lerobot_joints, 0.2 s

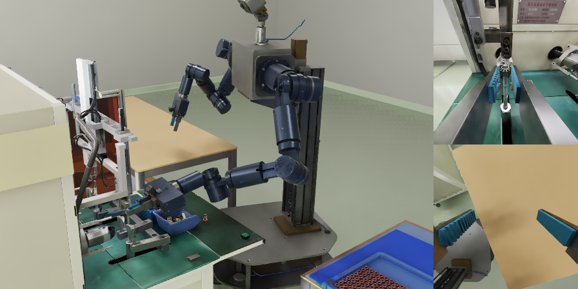R joints 109 -65 58 130 25 -115 -134, 380 -422 121, 31 2 -95, 0 -100 -2, 92. L joints -97 -50 137 -90 57 53 -109, 695 553 167, 94 28 -21, 29 -96 0, 17. Torso joints 540. Base. Camera 793 2011 917, -24 -91 -34, -97 26 0
{"right_j1.pos": 109.5, "right_j2.pos": -65.3, "right_j3.pos": 57.9, "right_j4.pos": 130.1, "right_j5.pos": 25.0, "right_j6.pos": -114.9, "right_j7.pos": -134.0, "right_grip.pos": 100, "left_j1.pos": -97.3, "left_j2.pos": -49.9, "left_j3.pos": 137.1, "left_j4.pos": -90.5, "left_j5.pos": 56.9, "left_j6.pos": 52.7, "left_j7.pos": -109.0, "left_grip.pos": 18, "t1.pos": 540.0, "forward.pos": 0.0, "left.pos": 0.0, "turn_left.pos": 0.0}

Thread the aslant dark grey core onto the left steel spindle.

{"right_j1.pos": 109.5, "right_j2.pos": -65.3, "right_j3.pos": 57.9, "right_j4.pos": 130.1, "right_j5.pos": 25.0, "right_j6.pos": -114.9, "right_j7.pos": -134.0, "right_grip.pos": 100, "left_j1.pos": -97.2, "left_j2.pos": -49.9, "left_j3.pos": 137.1, "left_j4.pos": -90.0, "left_j5.pos": 57.4, "left_j6.pos": 52.5, "left_j7.pos": -109.3, "left_grip.pos": 16, "t1.pos": 540.0, "forward.pos": 0.0, "left.pos": 0.0, "turn_left.pos": 0.0}
